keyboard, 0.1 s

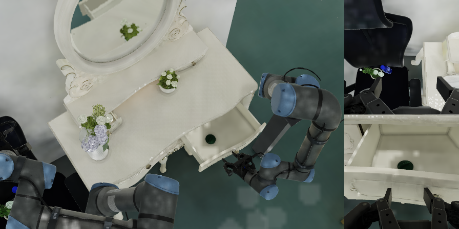R 279 1815 512, -47 57 67, 82 -1 57, 55. L -579 1336 382, -28 89 37, 81 0 59, 88. Camera 1902, 0 93 38, 100 0 0

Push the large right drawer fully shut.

R> a10 w15 x23
